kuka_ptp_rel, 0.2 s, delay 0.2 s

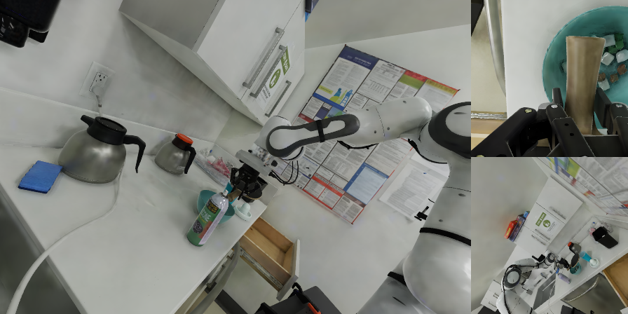R joints 3 10 6 -126 -5 134 72, 535 76 144, -2 -5 -100, 87 49 -4, 35. Camera 73 659 381, 70 -70 -15, -54 -65 53

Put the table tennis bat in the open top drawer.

PTP_REL {A1 -1.49, A2 -0.10, A3 -1.31, A4 -0.96, A5 0.74, A6 0.65, A7 -0.95}
GRIP(0.0)
